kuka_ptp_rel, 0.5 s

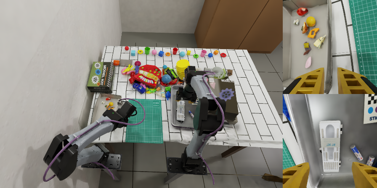R joints 1 106 85 -67 0 7, 352 -223 102, 5 1 -100, -11 -99 -1, 56. L joints -36 63 37 -44 -28 -23, 223 162 92, 52 20 -83, -7 -96 -27, 14. Camera -177 14 946, 55 2 -83, 6 -100 1

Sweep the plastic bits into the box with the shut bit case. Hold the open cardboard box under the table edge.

END
